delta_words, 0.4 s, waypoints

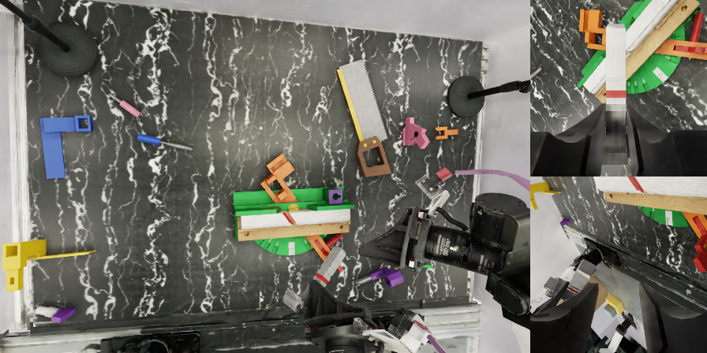R 284 498 -164, -68 73 11, 70 68 -22, 41. L 182 475 -228, 25 73 63, 66 35 -67, 18. Camera 723, 18 98 -7, 98 -18 0

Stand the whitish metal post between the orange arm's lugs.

R left 34 down 10 near 37 tipnear 18 cw 1 tipleft 7 close 1 L left 4 down 24 near 14 tipaway 9 tipleft 9 close 18
